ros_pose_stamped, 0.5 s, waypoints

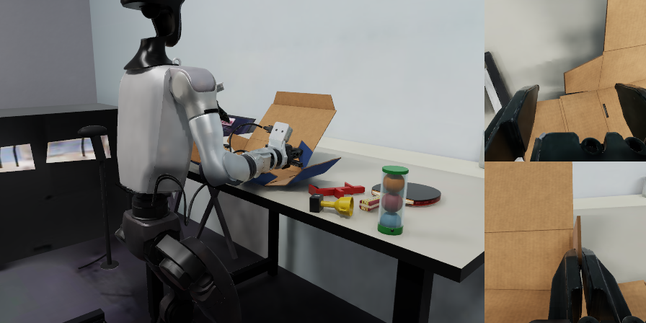R 359 -122 76, 99 12 -2, 12 -99 -6, 2. L 356 233 129, 69 -24 -69, -21 -97 12, 65. Camera -491 -902 317, 62 75 -23, 77 -64 0
right_pose: {position: {x: 0.3593, y: -0.1218, z: 0.0762}, orientation: {x: -0.714, y: -0.021, z: -0.697, w: 0.064}}
right_gripper: {position: 0.0024}
left_pose: {position: {x: 0.3556, y: 0.2329, z: 0.1291}, orientation: {x: 0.916, y: -0.073, z: 0.383, w: 0.098}}
left_gripper: {position: 0.0654}

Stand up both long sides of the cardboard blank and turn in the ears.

right_pose: {position: {x: 0.3594, y: -0.1222, z: 0.0755}, orientation: {x: -0.719, y: -0.020, z: -0.692, w: 0.064}}
right_gripper: {position: 0.0000}
left_pose: {position: {x: 0.3444, y: 0.2257, z: 0.1129}, orientation: {x: 0.917, y: -0.065, z: 0.381, w: 0.100}}
left_gripper: {position: 0.0655}
